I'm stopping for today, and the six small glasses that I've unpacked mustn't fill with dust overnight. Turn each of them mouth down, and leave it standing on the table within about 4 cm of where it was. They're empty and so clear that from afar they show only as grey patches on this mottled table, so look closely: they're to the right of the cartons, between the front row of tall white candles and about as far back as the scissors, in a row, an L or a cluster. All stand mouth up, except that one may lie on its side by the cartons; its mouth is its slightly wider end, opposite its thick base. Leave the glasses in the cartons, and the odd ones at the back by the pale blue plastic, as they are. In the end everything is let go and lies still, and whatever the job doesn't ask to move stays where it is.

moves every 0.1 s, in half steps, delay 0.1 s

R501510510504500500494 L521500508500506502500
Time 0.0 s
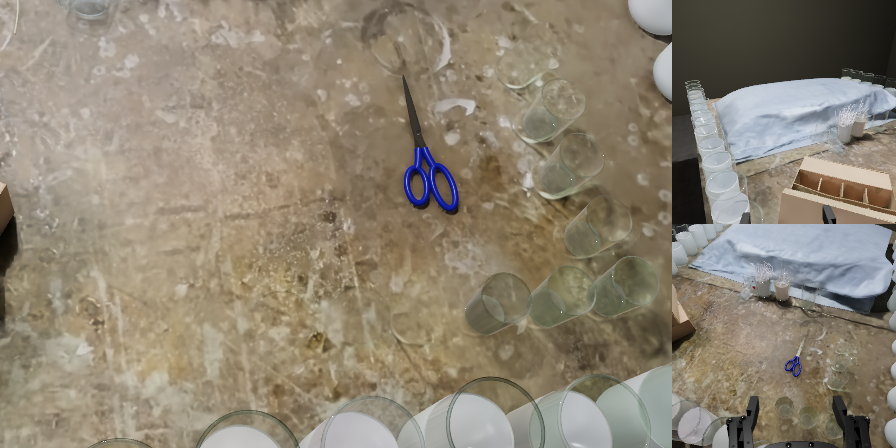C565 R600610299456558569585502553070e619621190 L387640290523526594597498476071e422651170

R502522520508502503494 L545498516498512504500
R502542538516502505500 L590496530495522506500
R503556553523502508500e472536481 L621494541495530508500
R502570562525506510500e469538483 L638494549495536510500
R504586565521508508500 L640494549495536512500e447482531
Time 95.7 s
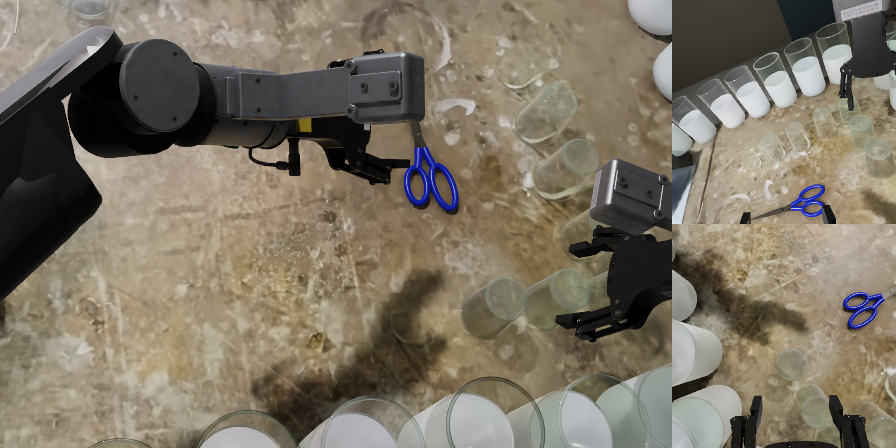C565 R593680313460591512530500595064e632607227 L550665345582550529510538408070e442640264

done
